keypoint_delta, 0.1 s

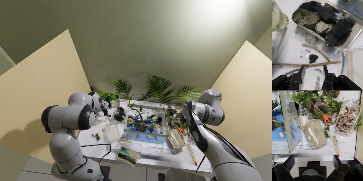R 408 755 376, 0 100 0, 99 0 -14, 88. L -265 1035 624, 23 97 6, 41 -4 -91, 43. Camera 1109, 2 73 68, 100 -3 0

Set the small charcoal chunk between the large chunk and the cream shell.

R500500500495500501504500499 L497511511505499497508500499
